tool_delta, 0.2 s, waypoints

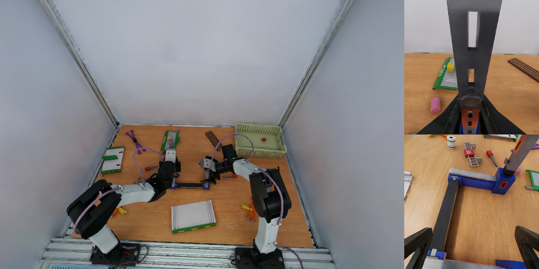R 1 813 405, -86 52 3, -6 -15 99, 91. L -150 750 475, 4 26 96, 100 1 -4, 18. Camera 895, 0 77 63, 100 0 0

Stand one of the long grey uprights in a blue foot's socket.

R501500500500500500501 L485501505499500500482
